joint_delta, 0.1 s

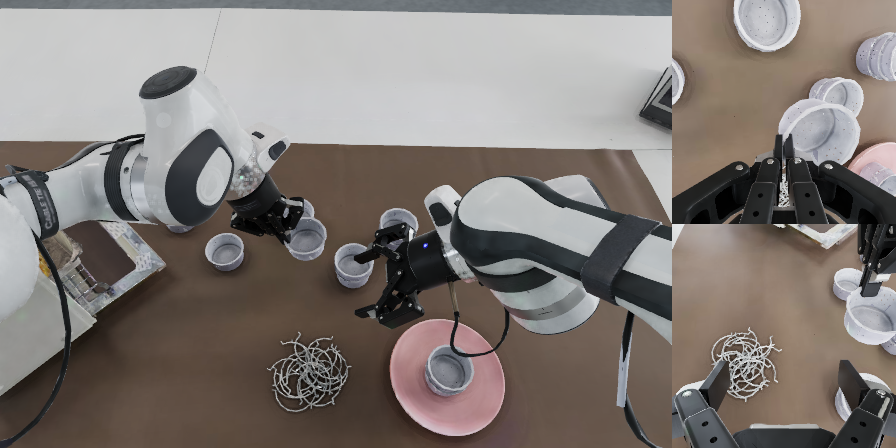R joints 22 -5 7 -133 67 136 -107, 446 -27 189, 1 74 -67, 100 -2 0, 88. L joints -19 12 -11 -110 -17 129 -18, 561 95 153, 1 -30 -95, 3 -95 30, 5. Camera 151 16 792, 56 -2 -83, 0 -100 2

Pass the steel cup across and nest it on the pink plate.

R507550511563450518562500 L496416489400461527495495
